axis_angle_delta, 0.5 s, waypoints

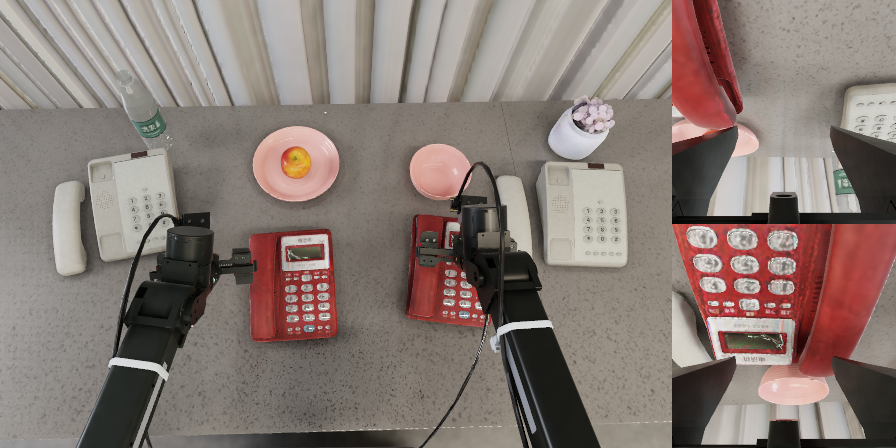R 450 -211 107, 49 -2 -87, 4 100 0, 83. L 403 230 115, 55 6 -84, -12 99 0, 78. Camera 152 5 892, 39 1 -92, 4 -100 1

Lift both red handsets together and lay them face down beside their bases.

right position: -1.7 4.9 0.3; rotation: -0.24 -0.75 -0.62 2.3; gripper: 8.4
left position: -2.5 -8.4 0.0; rotation: -0.12 0.83 -0.55 1.1; gripper: 8.2
